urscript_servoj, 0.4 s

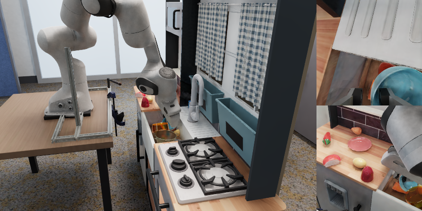R joints -60 44 33 -141 0 171 -1, 417 -97 -32, 8 40 -91, 24 -90 -37, 21. Camera 166 -1171 494, 18 90 -39, 98 -20 -1
servoj([-1.0399, 0.7685, 0.5800, -2.4606, 0.0058, 2.9799, -0.0103])
rq_move(186)

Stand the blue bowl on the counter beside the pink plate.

servoj([-1.1345, 0.6204, 0.7209, -2.5658, 0.0343, 2.9271, 0.0450])
rq_move(249)
